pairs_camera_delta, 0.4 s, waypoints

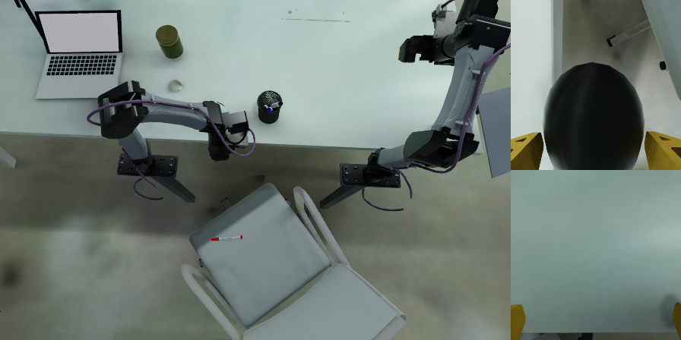R 472 -324 826, 1 -21 98, 100 5 0, 93. L -124 -84 1058, -1 26 97, 9 96 -26, 64. Camera 1028, 0 -26 -97

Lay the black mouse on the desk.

R: position x=+0 y=+0 z=+0 | L: position x=-5 y=-76 z=+7 rotation rx=+0.1 ry=-6.1 rz=-24.6 grip=-6
